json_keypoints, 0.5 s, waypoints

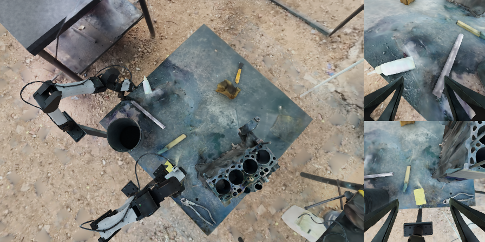R 278 -358 315, 48 -2 -88, -1 -100 1, 98. L 432 153 72, 43 -65 -63, -79 -60 9, 79. Camera 377 -316 1249, 11 11 -99, 70 -72 0
{"right": {"points": [220.3, -356.1, 420.3, 278.8, -299.4, 314.2, 277.0, -417.6, 315.9]}, "left": {"points": [381.3, 231.0, 147.5, 393.3, 123.1, 76.5, 471.5, 182.6, 67.8]}}

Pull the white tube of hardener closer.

{"right": {"points": [220.2, -356.1, 420.5, 278.8, -299.3, 314.5, 277.0, -417.5, 316.2]}, "left": {"points": [373.4, 200.3, 165.6, 422.5, 106.7, 90.2, 467.2, 193.7, 76.3]}}
